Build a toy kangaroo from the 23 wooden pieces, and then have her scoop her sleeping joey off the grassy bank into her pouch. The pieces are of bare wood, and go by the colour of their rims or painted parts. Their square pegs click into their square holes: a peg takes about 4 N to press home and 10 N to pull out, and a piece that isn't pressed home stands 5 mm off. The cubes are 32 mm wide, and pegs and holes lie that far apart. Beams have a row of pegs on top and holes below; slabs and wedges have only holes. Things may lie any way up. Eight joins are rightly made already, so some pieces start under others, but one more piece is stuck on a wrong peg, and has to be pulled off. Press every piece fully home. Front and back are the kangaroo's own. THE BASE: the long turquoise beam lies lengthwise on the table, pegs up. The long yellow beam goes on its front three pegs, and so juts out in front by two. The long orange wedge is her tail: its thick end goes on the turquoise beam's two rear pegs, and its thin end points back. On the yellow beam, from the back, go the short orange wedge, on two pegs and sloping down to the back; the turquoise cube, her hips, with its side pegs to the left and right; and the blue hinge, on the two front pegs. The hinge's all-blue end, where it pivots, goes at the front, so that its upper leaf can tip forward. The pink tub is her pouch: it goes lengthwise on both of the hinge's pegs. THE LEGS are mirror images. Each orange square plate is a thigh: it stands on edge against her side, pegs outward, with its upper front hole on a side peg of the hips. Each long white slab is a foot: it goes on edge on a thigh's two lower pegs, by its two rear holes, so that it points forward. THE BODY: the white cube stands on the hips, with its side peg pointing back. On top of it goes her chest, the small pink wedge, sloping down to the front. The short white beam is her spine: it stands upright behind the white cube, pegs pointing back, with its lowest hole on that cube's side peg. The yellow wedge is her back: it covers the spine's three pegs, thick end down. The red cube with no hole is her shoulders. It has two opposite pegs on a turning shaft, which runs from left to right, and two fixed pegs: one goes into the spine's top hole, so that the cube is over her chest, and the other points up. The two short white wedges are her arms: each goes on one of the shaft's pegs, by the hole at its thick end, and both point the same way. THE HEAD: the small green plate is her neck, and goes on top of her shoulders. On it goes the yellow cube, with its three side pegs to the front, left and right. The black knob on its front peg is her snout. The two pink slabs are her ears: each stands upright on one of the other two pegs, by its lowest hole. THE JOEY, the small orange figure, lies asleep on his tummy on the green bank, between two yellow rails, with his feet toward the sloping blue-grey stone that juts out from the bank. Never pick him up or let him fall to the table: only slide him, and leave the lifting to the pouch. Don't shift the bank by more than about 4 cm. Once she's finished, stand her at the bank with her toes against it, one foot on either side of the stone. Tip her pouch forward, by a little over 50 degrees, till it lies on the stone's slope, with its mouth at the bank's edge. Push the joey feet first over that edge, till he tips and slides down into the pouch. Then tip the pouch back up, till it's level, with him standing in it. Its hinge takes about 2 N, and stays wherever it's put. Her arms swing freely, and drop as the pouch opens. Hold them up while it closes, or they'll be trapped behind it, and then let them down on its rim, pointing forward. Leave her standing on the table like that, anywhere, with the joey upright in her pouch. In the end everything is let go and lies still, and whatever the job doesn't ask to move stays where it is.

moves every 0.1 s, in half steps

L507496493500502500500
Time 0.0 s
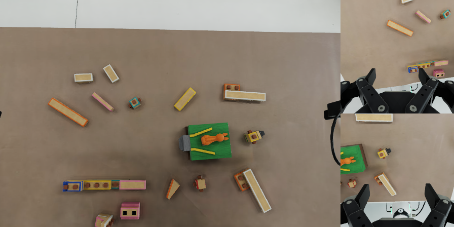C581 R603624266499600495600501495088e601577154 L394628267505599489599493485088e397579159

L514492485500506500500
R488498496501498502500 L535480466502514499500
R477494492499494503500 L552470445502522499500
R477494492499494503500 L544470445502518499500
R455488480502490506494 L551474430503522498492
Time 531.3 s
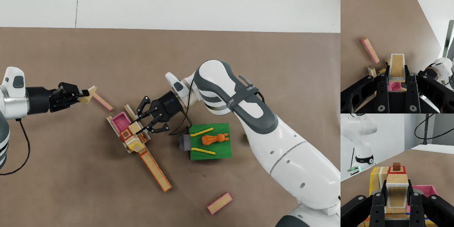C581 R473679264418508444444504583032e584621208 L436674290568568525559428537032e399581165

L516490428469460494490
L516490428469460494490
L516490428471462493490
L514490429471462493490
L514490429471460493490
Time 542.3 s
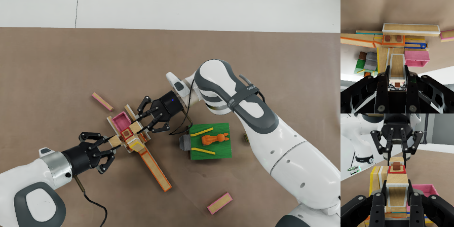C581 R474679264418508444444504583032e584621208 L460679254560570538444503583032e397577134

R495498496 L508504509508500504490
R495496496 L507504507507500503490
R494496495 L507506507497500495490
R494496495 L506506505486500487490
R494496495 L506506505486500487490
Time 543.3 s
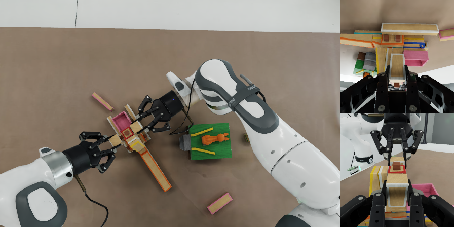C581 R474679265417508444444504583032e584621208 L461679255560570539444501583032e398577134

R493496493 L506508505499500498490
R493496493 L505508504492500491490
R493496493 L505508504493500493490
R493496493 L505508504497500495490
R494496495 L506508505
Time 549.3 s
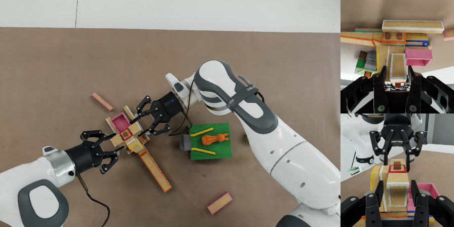C581 R473680263418508444444504583048e584621208 L463680255562569537445504583048e398577136

R494510495 L507492493
R495508496 L504492495
R494508499 L499492496
R496506501 L498492497
R494504502 L498492497
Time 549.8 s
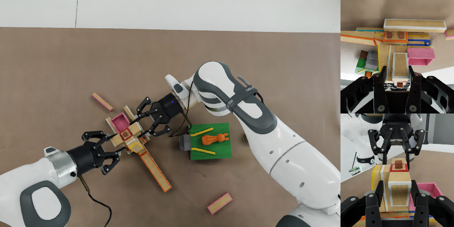C581 R473680263418507443444505582048e584621208 L464679255561569537445504583048e398577135

R503502508 L491492494
R509498513 L485490493
R527496525 L472482488
R545492537 L460472484
R568484543501500494500 L448452478
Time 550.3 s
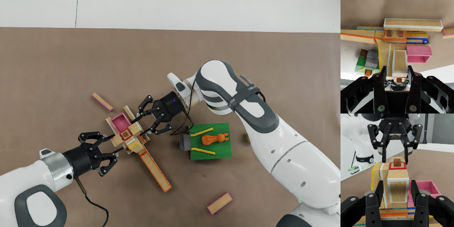C581 R476680265417508444445504583048e585621208 L461676254561569539444503583048e397577131

R586480540499500488500 L441436471
R599476526495500475506 L442432469
R603470511489502464506 L446434467
R579470499492500467506 L459456472
R581466483491502462500 L468474478
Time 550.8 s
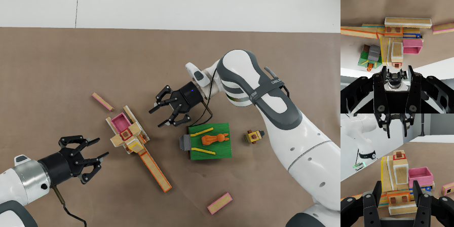C581 R490677272417515446447513584053e590618207 L453664250561569539443503582048e393579118

R587468474489502456500 L474490484
R577474471490502461500 L479498488
R587474471489506456506 L483502493
R596476470489510452506 L487502495
R600484469487512446510 L488502494
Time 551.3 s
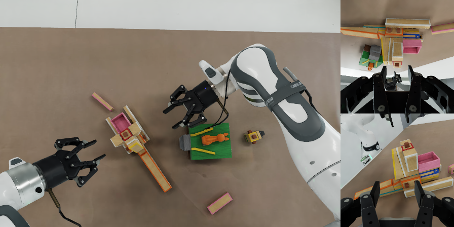C581 R503674270421530447455529584059e592607201 L452663249561569539443503582048e393580116

R602486471486516444500 L489502495
R595492473487518443506 L489502495
R591500473488520445500 L491500497
R585506475490524444505 L492498498
R581508476491526445500
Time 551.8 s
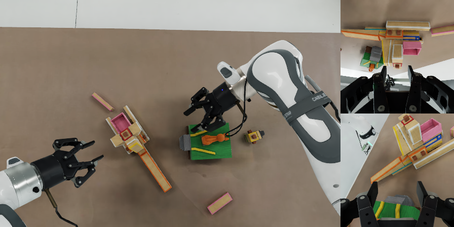C581 R518674268428550451475547585067e594598192 L450663249561569538444504583048e393580115

R579508477491526445506
R579506477494528446500
R582504477494530446505
R582504477495532447500
R583502476496532449507
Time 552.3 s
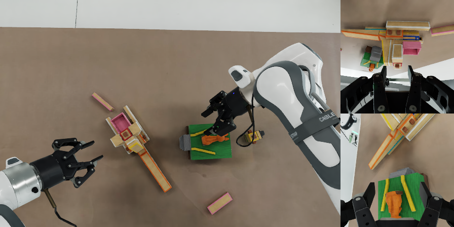C581 R531677267439567459505555583073e594590184 L450663248561569538445504583048e393580115

R583502476499534450500
R583502479499534450506
R582500477500536451500
R582500477501538453505
R582498477502538454500
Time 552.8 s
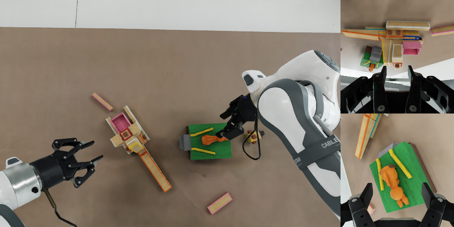C581 R545680265453582468536551578081e594585175 L450663248561569538445504583048e393580115

R584498478505540455505
R584498478506540457500
R586504477508540458500
R588510476509542460500
R591522476511542460500
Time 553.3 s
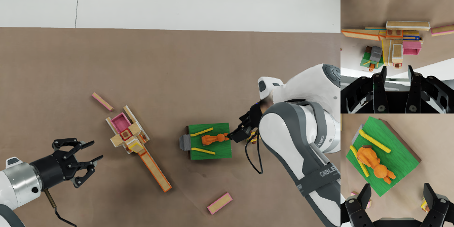C581 R559683264469593479565536567084e595581166 L450663248561569538445504583048e393580115

R592530475511542460500
R569520477509530472500
R567522478512530475500
R574526480513532474500
R565520484513528476500
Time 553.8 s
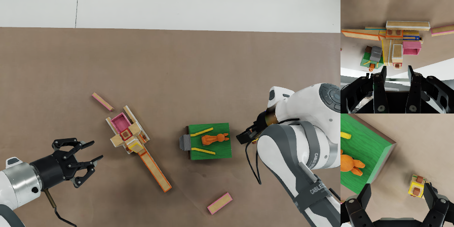C581 R571692262483598488582520554084e597579161 L450663248561569538445504583048e393580115

R565520482511528478500
R561518482512526479500
R560516485514526481500
R549506486511520485500
R541504486511518488500
